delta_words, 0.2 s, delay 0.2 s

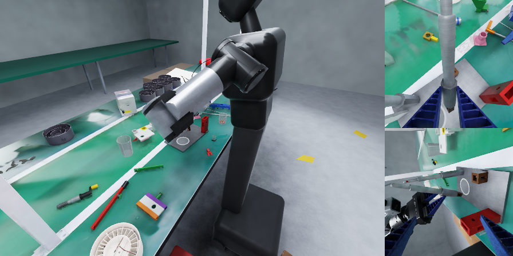R 44 474 991, -58 38 -72, 29 92 25, 103. L -31 507 865, -17 68 71, 96 -6 29, 26. Camera 644, 0 56 83, 100 0 0

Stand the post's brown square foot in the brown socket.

R tipaway 0 L left 3 up 21 away 37 tipaway 14 ccw 1 tipleft 8 close 26
